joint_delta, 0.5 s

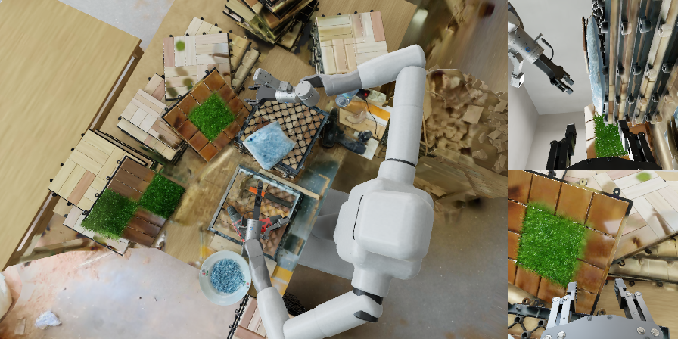R joints 107 83 -126 -111 102 13 -28, 527 -369 234, 82 1 -58, 0 -100 0, 46. L joints -51 41 95 -82 46 -24 37, 387 -52 151, 16 -99 1, 0 -1 -100, 51. Camera 364 106 1470, 5 -16 -99, -96 -29 0

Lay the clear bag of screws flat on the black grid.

R500500500500500500500502 L495515499487499494502501
